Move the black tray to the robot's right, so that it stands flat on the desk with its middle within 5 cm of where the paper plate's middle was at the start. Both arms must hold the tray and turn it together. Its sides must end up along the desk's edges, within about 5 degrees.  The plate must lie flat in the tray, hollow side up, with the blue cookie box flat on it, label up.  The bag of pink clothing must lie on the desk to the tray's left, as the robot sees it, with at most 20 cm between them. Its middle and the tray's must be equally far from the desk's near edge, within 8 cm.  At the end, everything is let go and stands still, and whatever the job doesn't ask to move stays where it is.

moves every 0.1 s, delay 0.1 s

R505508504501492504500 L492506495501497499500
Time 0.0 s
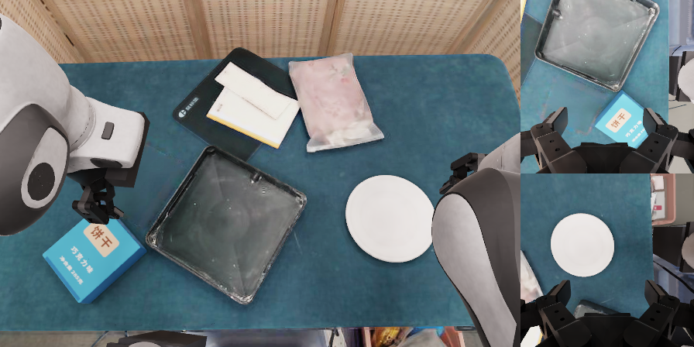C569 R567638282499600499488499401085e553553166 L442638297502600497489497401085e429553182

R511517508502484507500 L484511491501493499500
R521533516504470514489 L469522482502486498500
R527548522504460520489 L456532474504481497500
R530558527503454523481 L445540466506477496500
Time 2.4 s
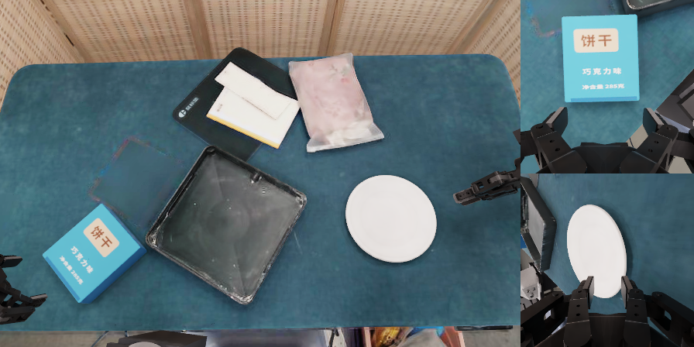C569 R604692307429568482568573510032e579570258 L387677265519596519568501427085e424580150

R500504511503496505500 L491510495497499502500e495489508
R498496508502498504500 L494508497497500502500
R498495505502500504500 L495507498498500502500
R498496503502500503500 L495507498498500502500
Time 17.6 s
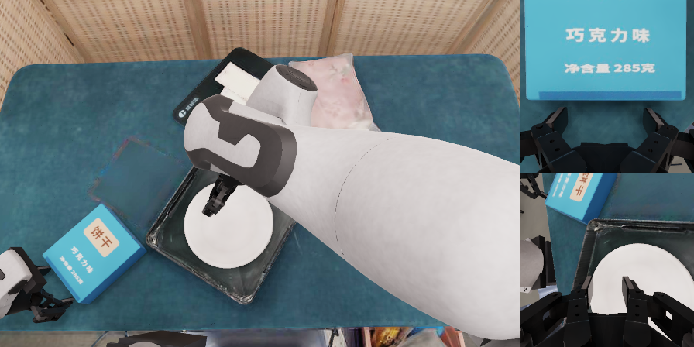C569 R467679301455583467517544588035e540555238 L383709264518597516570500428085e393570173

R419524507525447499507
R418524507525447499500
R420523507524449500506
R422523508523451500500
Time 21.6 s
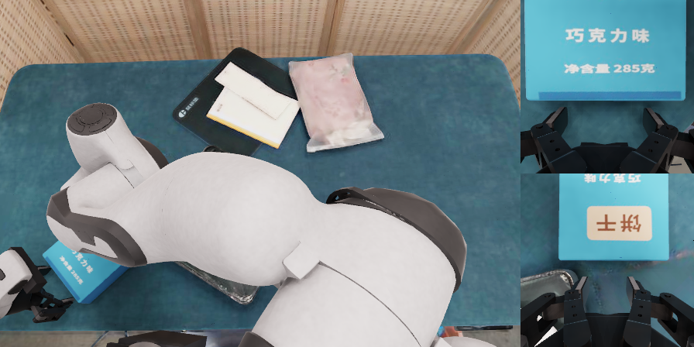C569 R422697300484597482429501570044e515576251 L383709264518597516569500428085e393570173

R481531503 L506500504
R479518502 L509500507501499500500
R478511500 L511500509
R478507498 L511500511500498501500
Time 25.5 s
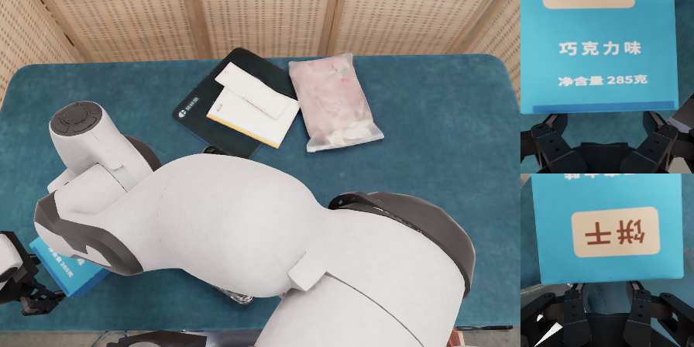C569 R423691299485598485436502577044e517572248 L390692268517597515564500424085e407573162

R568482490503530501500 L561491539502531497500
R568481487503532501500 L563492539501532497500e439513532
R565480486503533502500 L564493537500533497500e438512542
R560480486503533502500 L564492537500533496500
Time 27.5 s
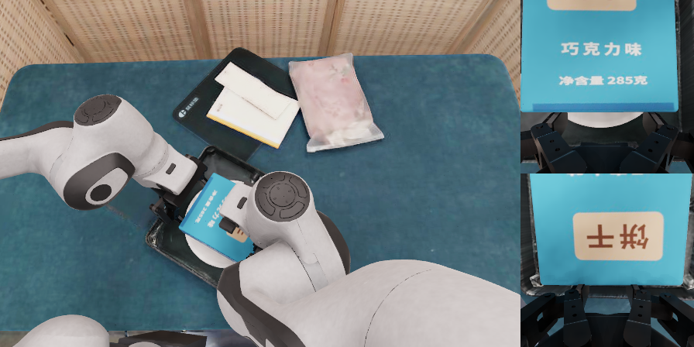C569 R498693286493600502549502587044e545547219 L459698307527595483450499413085e371580243

R489515522504501503500 L503516508503500502500
R489508522504501503500 L503511508503500502500
R489502522504501502500 L503507508503499502500
R494501519504501502500 L497504511503499502500
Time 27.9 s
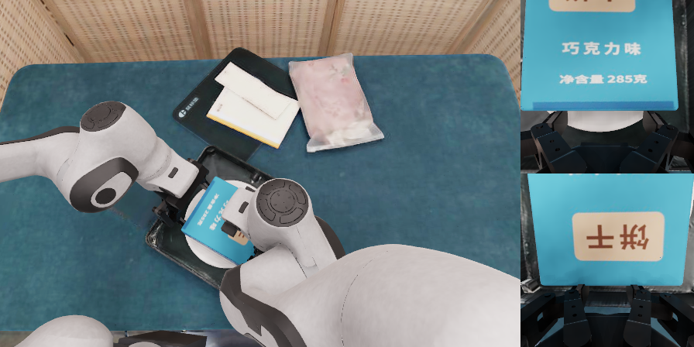C569 R498699285493600501550502587044e542549225 L459702307527595483449499414085e371581246

R500502516505501503500 L492503514503499502500
R505502513504501503500 L487503516503499502500
R511503508504501502500 L483503518503499502500
R511503507503500502500 L484503517503499502500
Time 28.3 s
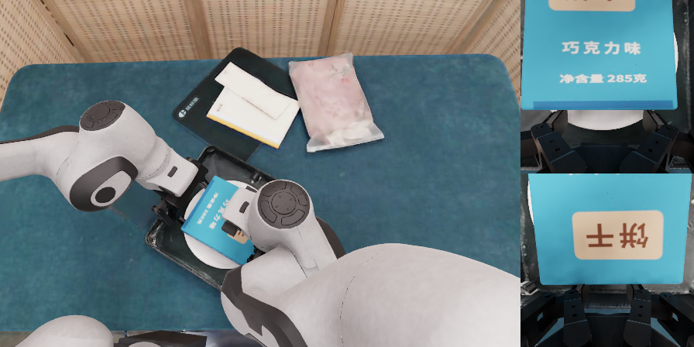C569 R498699286493600503550501587044e542549225 L458702307527595483450499414085e371581246

R509502506 L485502516503499502500
R508502505 L486502514502499502500
R507502505 L486502514502499502500
R507502505 L486502514502499502500
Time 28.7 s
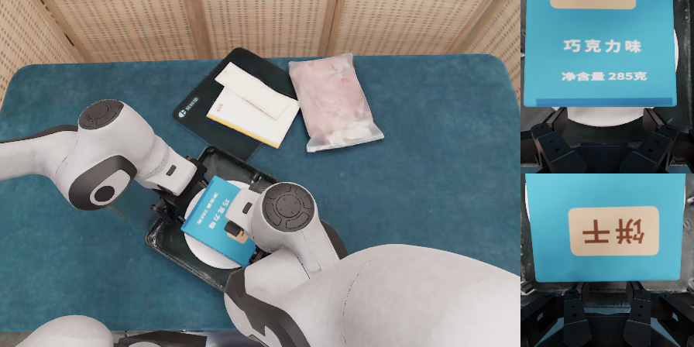C569 R499699287492600505550500586044e542549225 L457702308527595483450499414085e371581246

R507502505 L486502514502499502500
R507502504 L488503512
R504502502 L491503508
R501501501 L494502503
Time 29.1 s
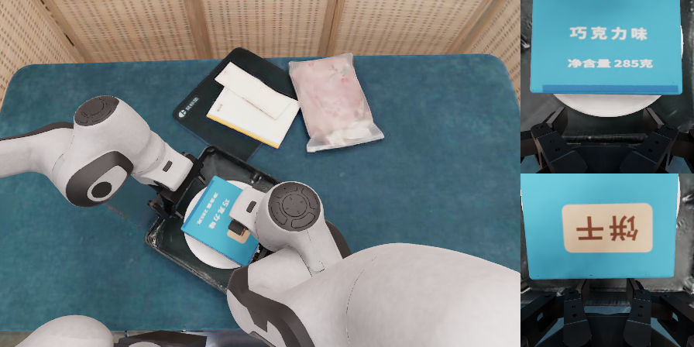C569 R500699288491599506550500587044e543549225 L455702311527595485451500413085e371581246

L498501500
hold
hold
hold
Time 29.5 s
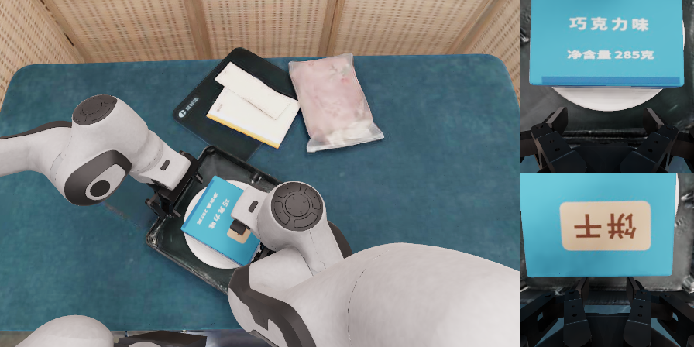C569 R501699288491599506550500587044e543549225 L454703312526595485450500413085e371581246

hold
L501500499
L502500499
L502500499
L502500499
L502500499
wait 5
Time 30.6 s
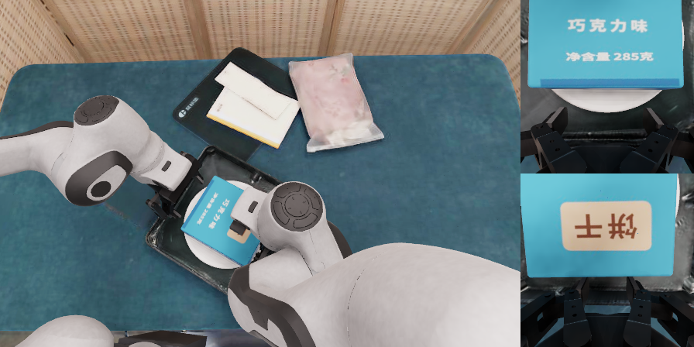C569 R501699288491599506550500587044e543549226 L454703311526596485450500413085e371581246

hold
hold
hold
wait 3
R505491497 L495490503500500500487
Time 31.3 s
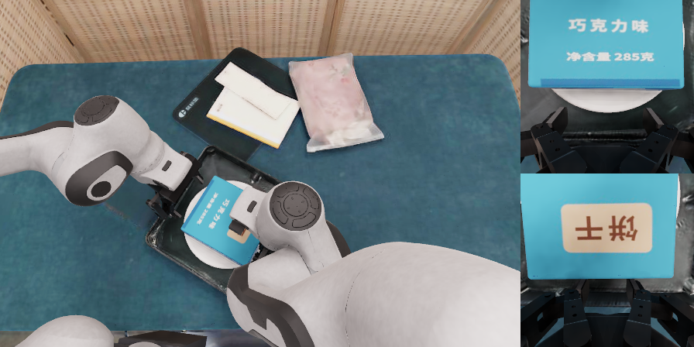C569 R500700288491599505550500587044e543549226 L454703311526596485450500413085e371581246

R510482495 L491480505500500500487
R513478492499509499500 L488472507500493501479
R516475489499517499500 L485467507499485502490
R517477487497535499500 L485467505497467505486
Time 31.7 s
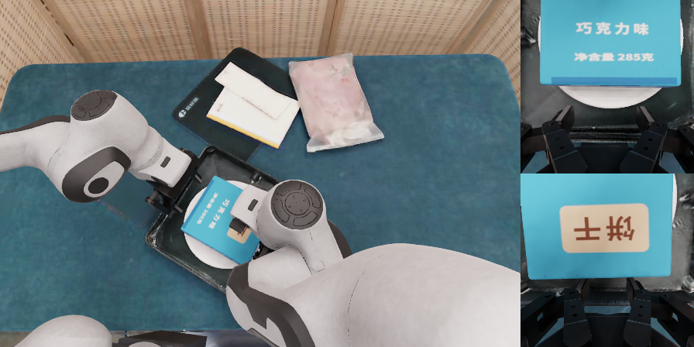C569 R500698288491599505553500585044e543549225 L454698313525596487452501412067e371580244

R517481486496549498500 L485469502496453509494
R517485487495558497500 L486471498495443512488
R517488488495562496500 L487472496495438515493
R517490490495564496494 L486474496494436516488
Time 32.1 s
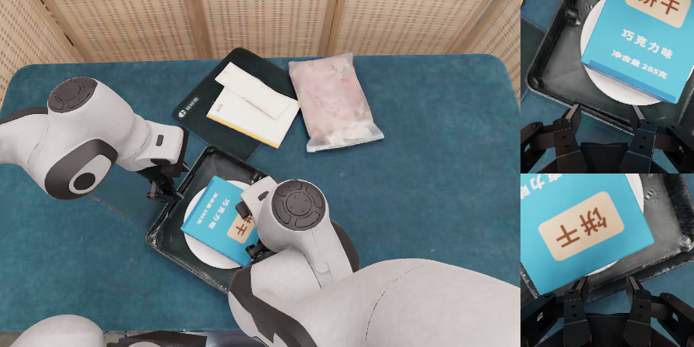C569 R502695286493600504586504551044e545547220 L452688317524597495497496400053e374573236

R517491492496565496494 L484476497494435517494
R517491493496562496493 L483479498495437517489e577442477
R517491494496558495500 L483481500496440516495e572452480
R516490495497546495500 L485486501497451513493
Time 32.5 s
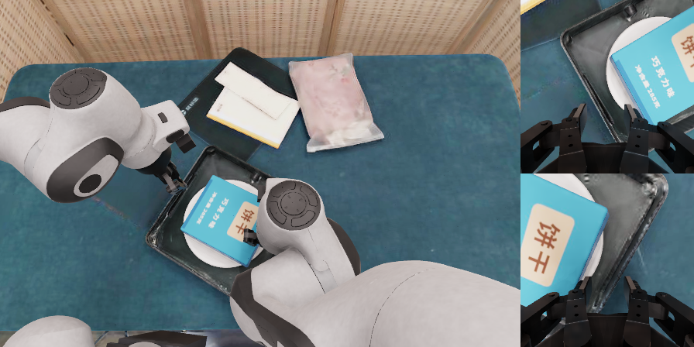C569 R503695284495600501599505487038e546547219 L451678316511599501559494420041e388559229

R514490496498536495500 L486492501497461510500
R513490498499522496500 L488497500497476506500
R513490498500512496500 L490499500497487502500
R512490498501506496500 L492499501498493500500
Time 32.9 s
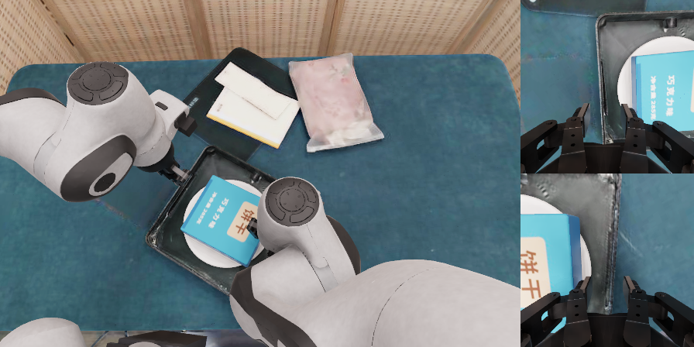C569 R504696283497600499588503453037e546547219 L449676316500600502584501446036e400552227

R512490498501503496500 L493498502498496499500
R511490498501502496500 L494498502499497499500
R511490498501501496500 L495498502499497499500
R510491498501501497500 L496498502
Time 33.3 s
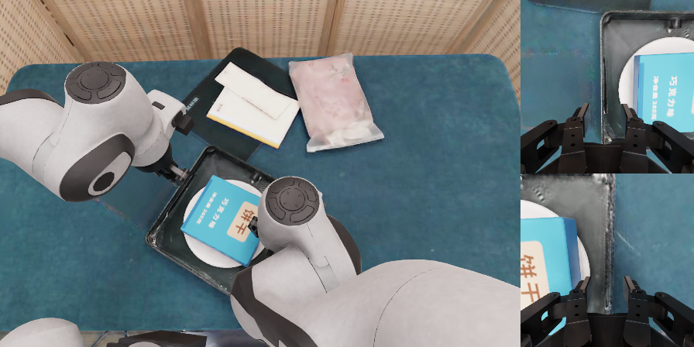C569 R505695283498600499587502450037e546547219 L448676316500600501586500450036e401551226

R508493498 L497498502
R506496497 L498499502
R503500497 L499500502
R501502497
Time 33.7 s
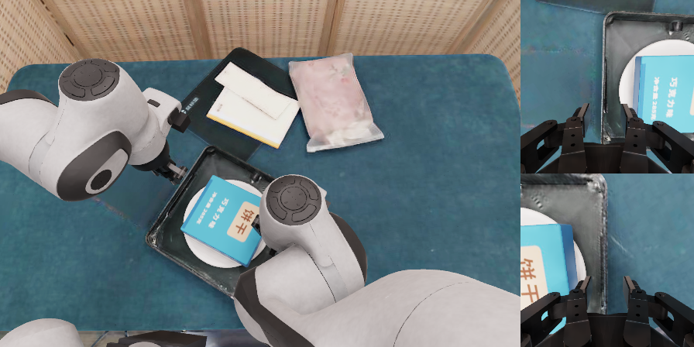C569 R507692283500600500586500450037e547546215 L447675316501600501587499452036e401551226

R499503499
R498502501
R498502502
R498502502
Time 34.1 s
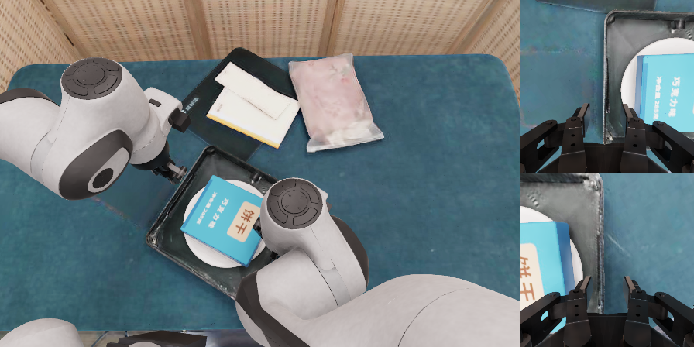C569 R508693282500600500586500450037e548546215 L447675317500600500587500451036e403551226

R498502502
R498502502
R498502502
R498502502
R498502502
R498502502 Le513495498
R498502502 Le527490496
R498502501 Le541486494
R499502501 L495504501e551484494
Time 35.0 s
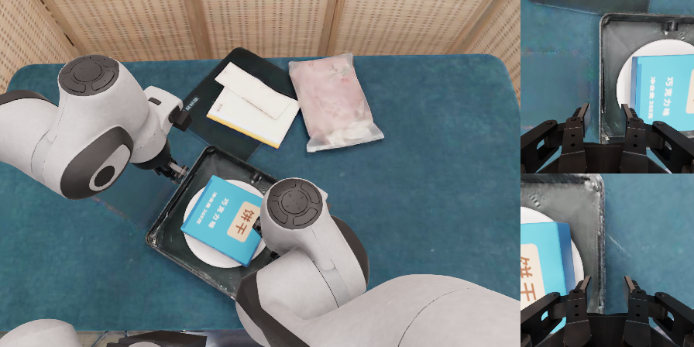C569 R507693282500600500586500450037e548546215 L449674317503600499587497450036e405550225

R499502501 L494508500500500503500e556485496
R499502501 L495509498e556488497
L498505500
L500500502
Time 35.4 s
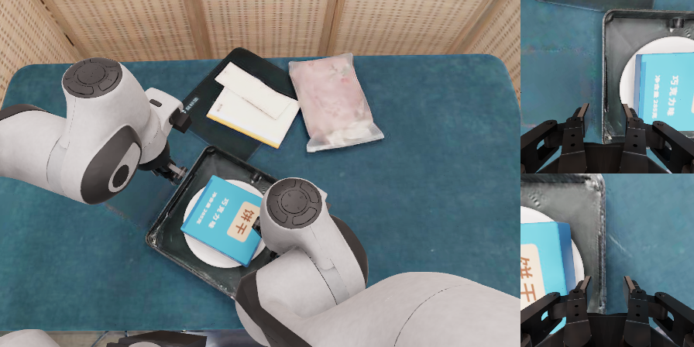C569 R507693282500600500586500450037e547546215 L447676316499600499587500450036e420546224

L502494503
L504489503502500497500
L504488502502500497500
L504489501
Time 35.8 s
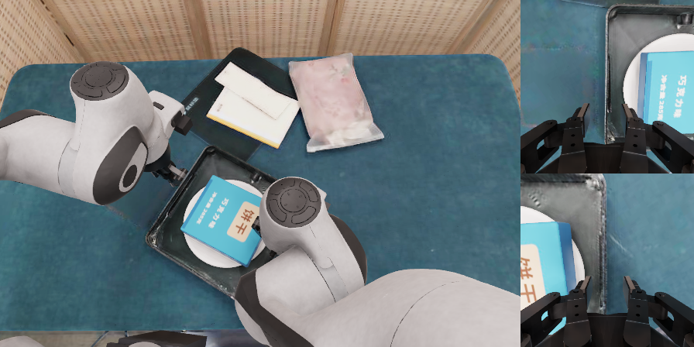C569 R507693283500600500586500450037e547546216 L446678317498600499587501450036e425545225

L504491498
L503494497
L501498495
L500501494
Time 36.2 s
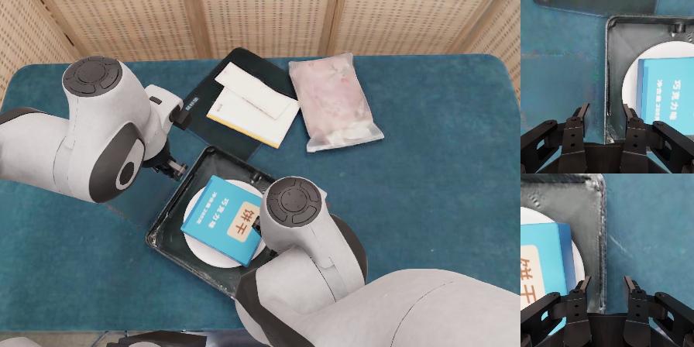C569 R507693283500600500586500450037e547546216 L447675318500600501587501450036e424545223

L500503494
L500503496
L500502498
hold
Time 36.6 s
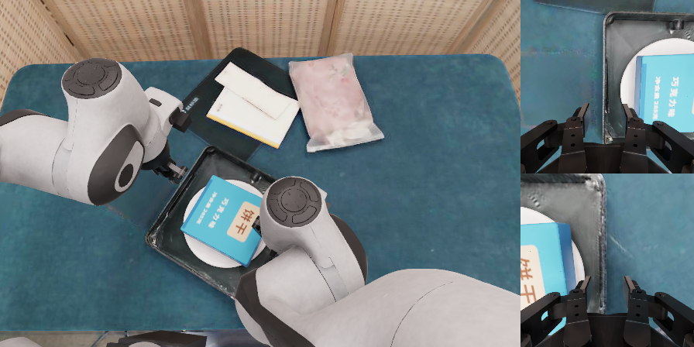C569 R507693283500600500586500450037e547546216 L447675317500600500587500450036e424545223

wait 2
L500509501
L500519501
L500530502
L499540504
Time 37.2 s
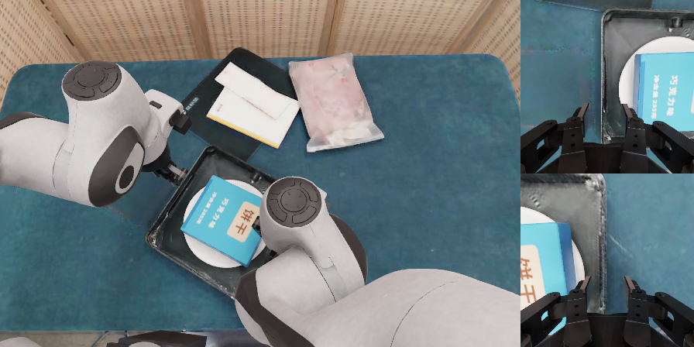C569 R507693283500600500586500450037e547546216 L448676316501600500587499450036e424545224

L497547506500501502500
L496551508500502503500
R499508500 L496552510500502504500
R497517500500501500500 L496551511501502505500
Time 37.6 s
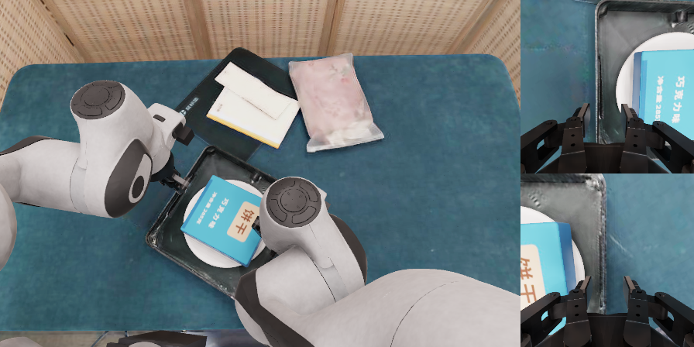C569 R507693283500600500586500450037e547546216 L448686314504600499586496450036e429545230

R496524500500501500494 L496547511501501505494
R496531498499502500494 L495543511501501505494
R496532498499503500489 L496536511501501505490
R497530498498503500495 L497531512501501505500
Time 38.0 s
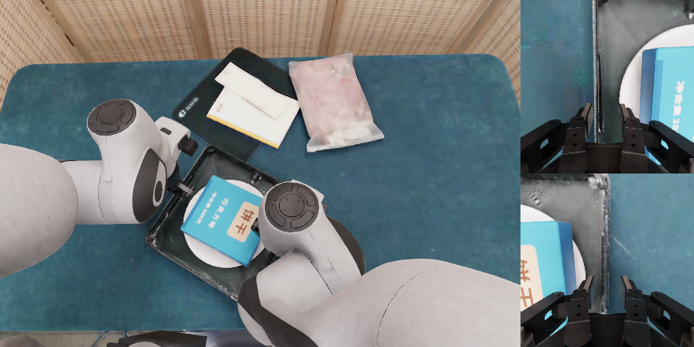C569 R506697283500600501587501451031e546547220 L448697314504600499586496450030e438548240

R497521499498503500495 L498522513502501504500
R497513501 L497516513501501504500
R496507503 L497514511501502504500
R496504503 L496512511501501504500
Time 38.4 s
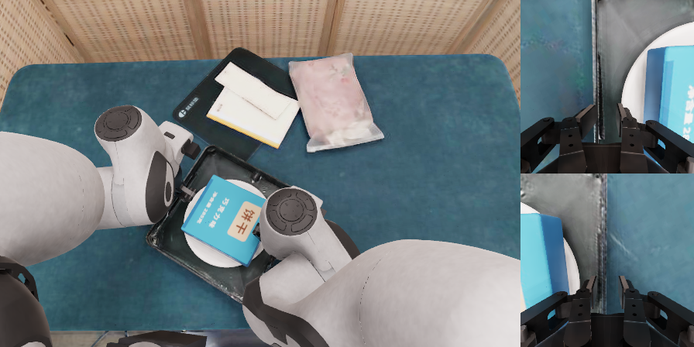C569 R507703282500600500587500450026e544549226 L448701314504600499586496450026e442549244

R496503502 L497511511501501504500
R497504501 L497511511501501504500
R497504501 L496510510501501504500
R498504501 L496510507500501504500
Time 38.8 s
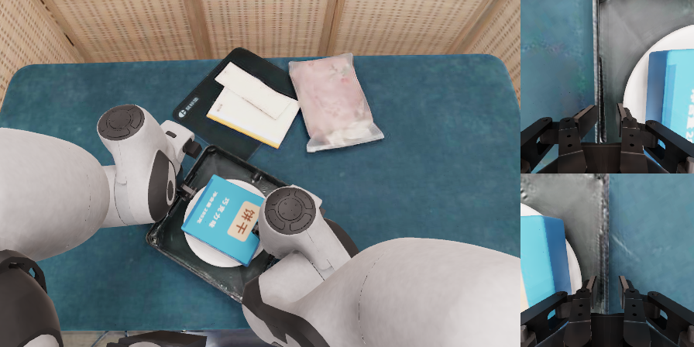C569 R506703283500600500586500449026e544549227 L448701316503600500586498449026e444550245

R498503500 L496508503
R499502500 L498505500
hold
L502497498
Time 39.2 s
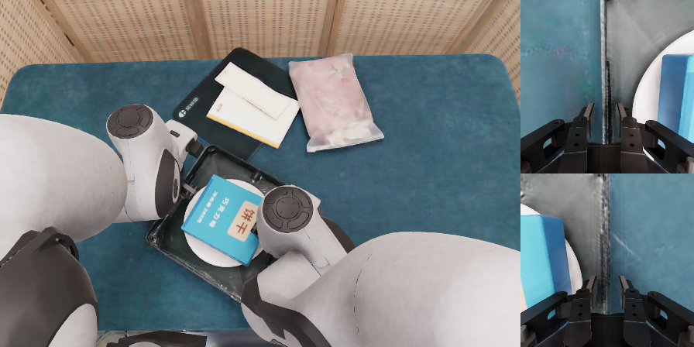C569 R506704283500600499586500448026e544550228 L447705317499600499586501448026e447552249

L503495498
L503494498
L502494498
L501494498
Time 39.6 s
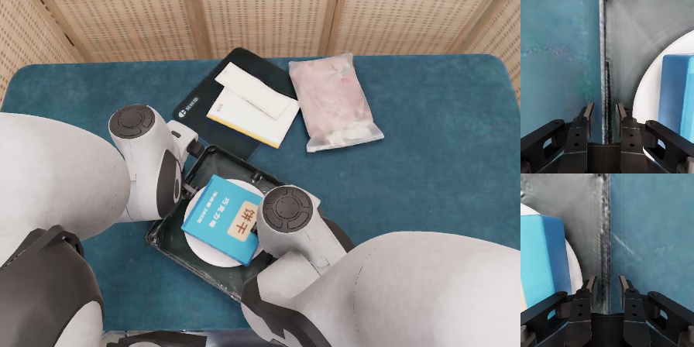C569 R506704283500600499586500448026e544550228 L447705317498600499585501448026e447552249

L501494498
L500495498
L500496497
L500498496
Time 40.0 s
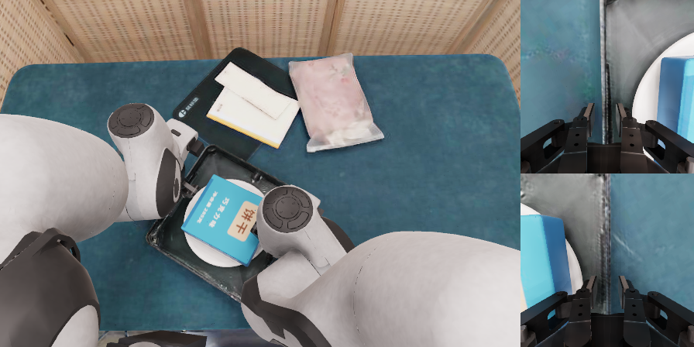C569 R506704283500600499586500448026e544550228 L447704318499600500585501448026e447552249

L500500495
L500501495
L500501497
hold
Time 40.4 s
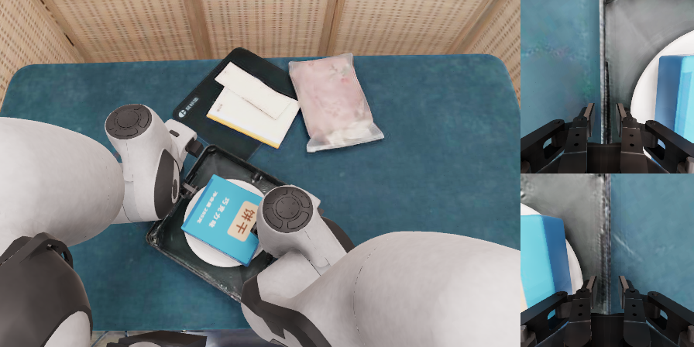C569 R506704283500600499586500448026e544550228 L447704317500600500586500449026e446551248

hold
hold
hold
R500499500501500500474 L500500501500500500475
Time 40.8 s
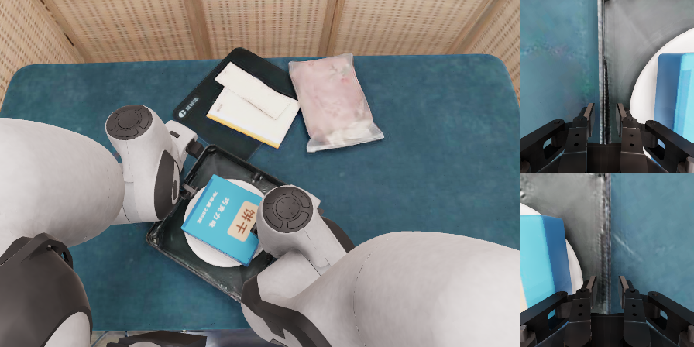C569 R506704283500600499586500448026e544550228 L447704317500600499586500448026e446551248

R500499500501500500474 L500500501500500500475
R501499499500500500475 L500500501500500500476
R501499499500500500489 L501500500500500500492
R499498501500500500494 L503501499500501500494
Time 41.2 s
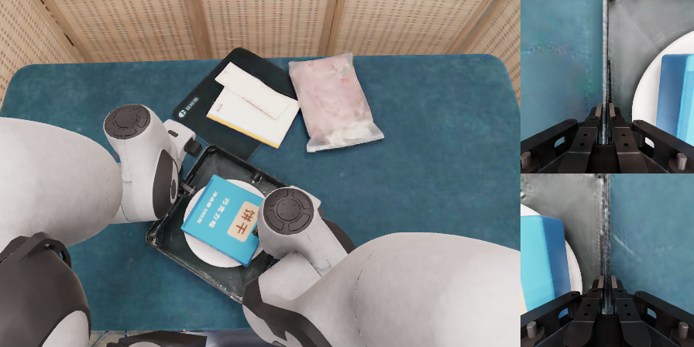C569 R506704283500600500586500449005e544550228 L447704317499600500586500449006e446551248

R499498501500500500494 L503501499500501500494
R499498501500500500494 L503501499500501500494
L503501499
L503501499
L503501499
L503501499
R499489501 L502491499
R499479501 L502481499
R502468501 L505470499
R504459502 L506461499
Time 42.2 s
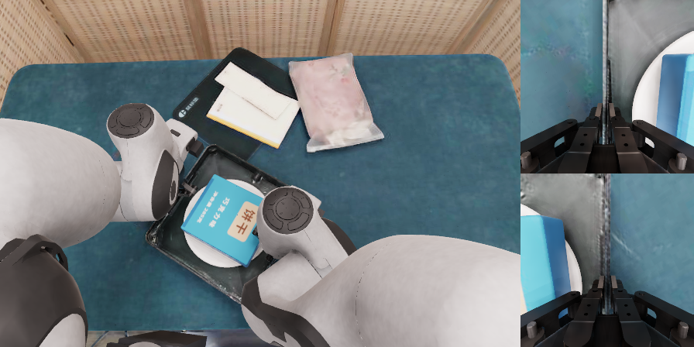C569 R506703282500600499585499448006e544549226 L447702317498600500585502448006e445551247

R521462506501495500494 L519464496500496497494
R537469509502492501494 L531470492500493496494
R558481512501489501494 L549481488500490497494
R572490514500487501494 L561490486500488498494
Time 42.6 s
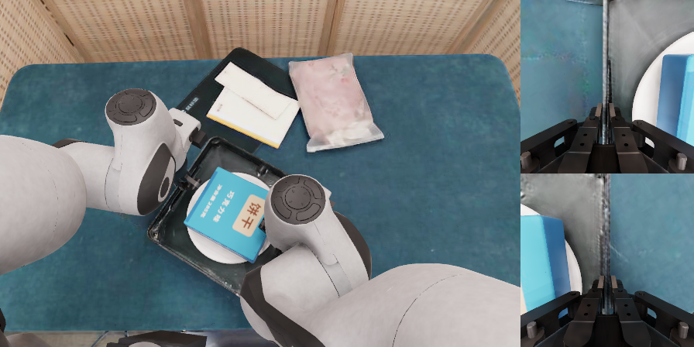C569 R512693284501600500587499450006e548546216 L452693318499600500587501451006e439548240

R580496514500487501494 L569496485500487499494
R581498515499487502494 L572499486499487499494
R580498517500487502494 L572499489499488499494
R578497520501487501494 L572499492499487500494
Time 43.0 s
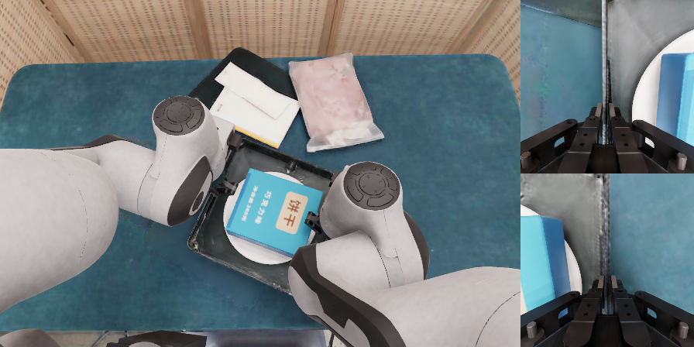C569 R536692287501600499592499462006e554545212 L472692312500600500592501462006e442547237

R578497521501487501494 L572501495499487500494
R579498522501487500494 L574503495499487500494
R579498523501487500494 L575504496499487500494
R580500525500487499494 L576505496499487500494
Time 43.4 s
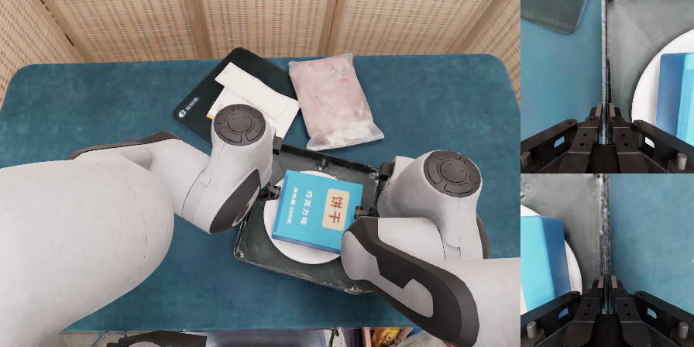C569 R559691291499600500596501474006e558545213 L493690309500600501596500474006e448548237

R580502526500487499494 L577506496498487500494
R580505528499486499494 L577507496498486500494
R577506528499486499494 L576508497498486500494
R575508528499487499494 L574509498498487501494
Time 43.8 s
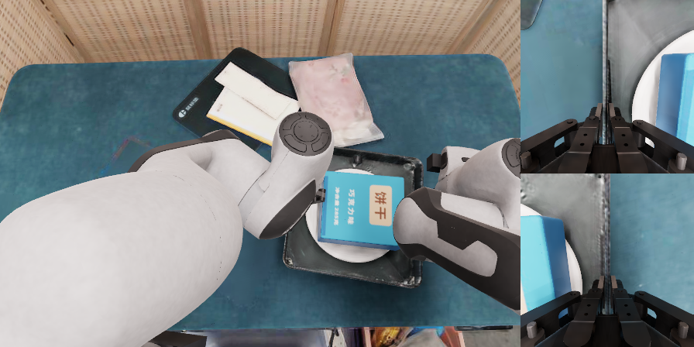C569 R583690296499600501599501486005e562546216 L515689305500600501599500486006e457550238

R563510525499489499494 L563511499498489501494
R552513523499490500494 L554513501498490501494
R536521519498493500494 L538521504498493500494
R525528515498495501494 L527527506498495500494
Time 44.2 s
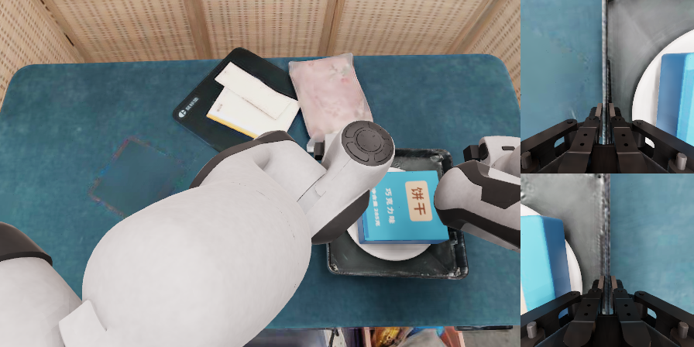C569 R601690301501600501600499497005e566548224 L533690302500600501600500496006e466554238

R514532512499497501494 L516531508498497500494
R508533511 L511531509
R505529510 L508528510
R504524510 L507524510
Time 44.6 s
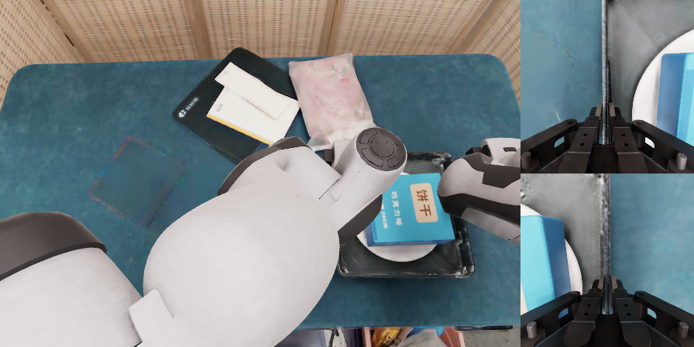C569 R605697302500600499600500499005e568551232 L537697301499600500600501499006e472558240

R504519509 L507519511
R505515509 L507516511
R505511509 L507512511
R505509509 L507509511
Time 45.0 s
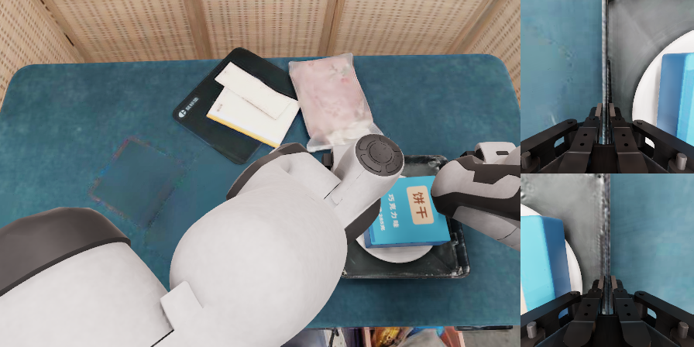C569 R605701302500600499600500500005e568552236 L537701301498600499600502500006e475560241

R504508509501500500524 L507508511500500498524
R504507508501500500524 L506508512500500498524
R504507508501500500524 L506508511500500498524
R504508505500501500514 L504508513500500498512
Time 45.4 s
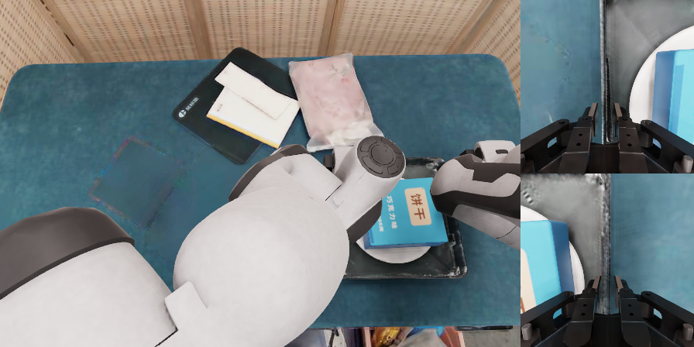C569 R605701303500600500600500500021e568553236 L538701300498600499600502499024e476560241

R504510500 L501508515
R504511498 L499507514
R503509498 L498505510
R503505498 L498502505
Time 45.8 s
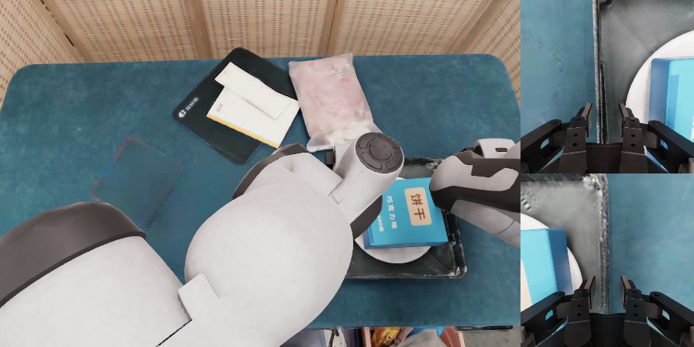C569 R605702304500600500600500499029e568554238 L539703303500600499600500499030e477562243

R502500499
R501497500 L500497498
R500496500 L500497498
R499496499 L500497498
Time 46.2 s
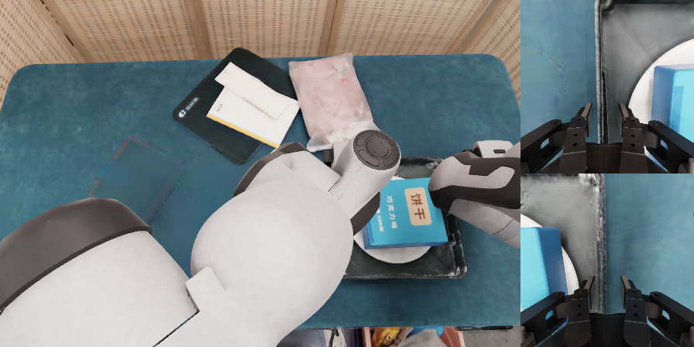C569 R606704304500600499600500500029e569555240 L538704304500600499600500500030e478563244

R498497499 L500497498
R498497499 L499497498
R498497499 L499497498
R498497499 L499497498
R498497499 L499497498
R498497499 L499497498
R498497498 L499497498
R498497498 L499498498
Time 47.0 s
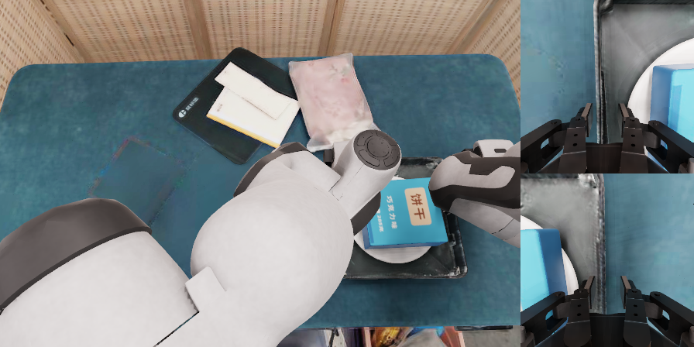C569 R606704305501600500600499500029e569554240 L539704304500600500600500499030e478563243

R498498497 L498498498
R498499497 L497499498
R498500496 L497500498
R499500497 L497500498
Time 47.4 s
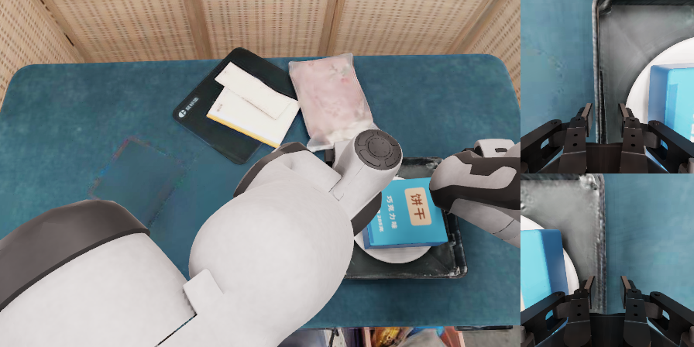C569 R606703305501600500600499500029e569554239 L539703304500600500600500499030e478562243

L498500498
hold
hold
hold
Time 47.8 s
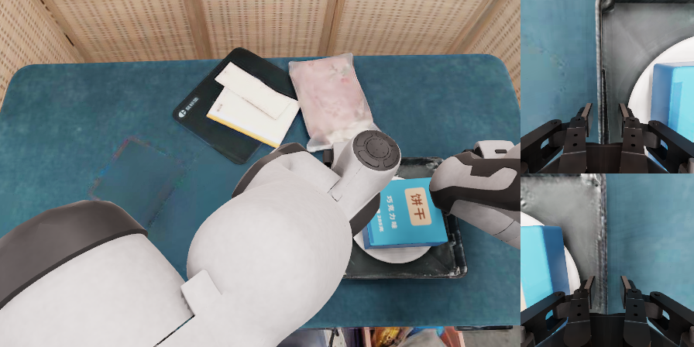C569 R606703304500600500600500500029e568554238 L538703304500600499600500499030e477562243

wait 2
R500489501 L500489500
R500477501 L500478500
R500462503 L499463502
R500450505 L498452503
R493452520501508500500 L493454519501508501507
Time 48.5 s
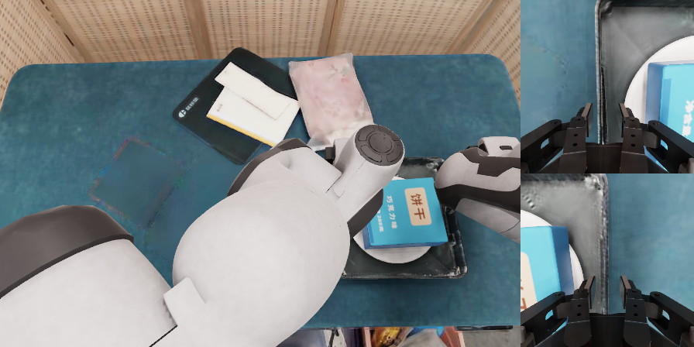C569 R606698304499600499600501500029e568552235 L539698304501600499600499500030e475560242

R487458535501517501500 L488460534502517502507
R478474556500526502500 L482476557503529502515
R473490572499532502500 L478491575503537502509
R468502583499536503495 L476502589504541503518
